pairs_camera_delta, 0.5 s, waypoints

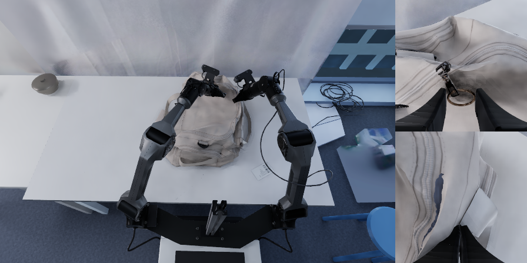R 206 -172 1018, -30 6 95, 82 -49 29, 0. L 76 -204 1014, 37 -15 92, 85 44 -28, 27. Camera 945, -1 -51 -86

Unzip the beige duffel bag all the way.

R: position x=+0 y=+6 z=+9 rotation rx=-1.3 ry=+0.2 rz=-0.6 | L: position x=+11 y=-12 z=-16 rotation rx=+3.3 ry=+1.7 rz=+0.0 grip=-27
